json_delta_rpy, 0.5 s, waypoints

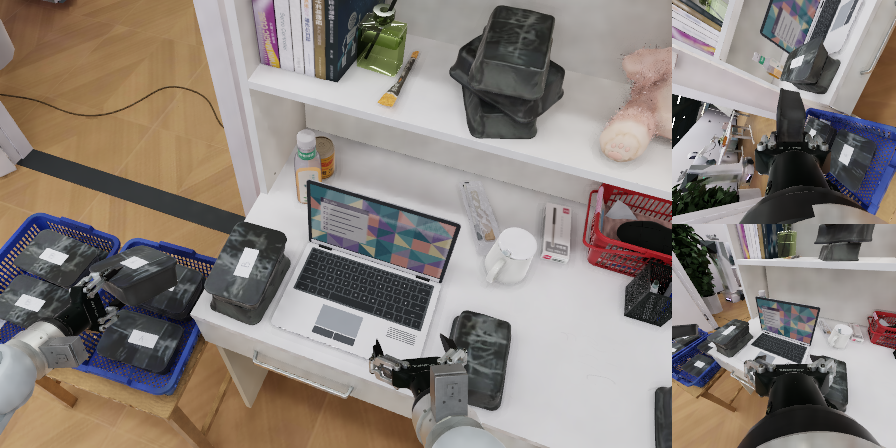R 441 -76 196, 74 30 -60, 36 -93 -2, 102. L 441 465 113, 87 -4 -49, -48 -33 -81, 49. Camera 87 -55 1003, 55 16 -82, 27 -96 0

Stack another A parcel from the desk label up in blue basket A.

{"right": {"position": {"x": -0.3, "y": -96.0, "z": -70.4}, "rotation": {"roll": -6.3, "pitch": 17.2, "yaw": -16.6}}, "left": {"position": {"x": -58.5, "y": 35.8, "z": -113.4}, "rotation": {"roll": 31.2, "pitch": 8.8, "yaw": 15.3}, "grip": 0.06}}
